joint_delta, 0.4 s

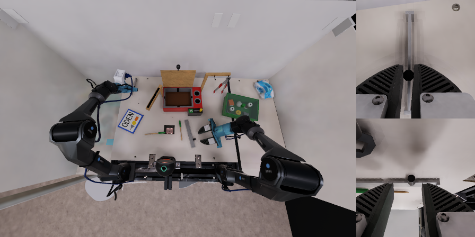R joints -11 95 -39 43 66 38, 192 -163 40, -16 66 -74, -97 -25 -1, 33. L joints 6 118 -81 -22 25 33, 523 306 38, 57 -9 -82, -16 -99 0, 12. Camera 115 -16 691, 28 -1 -96, 2 -100 1

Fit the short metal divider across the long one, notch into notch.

R496496499505521497501 L500500500500500500489
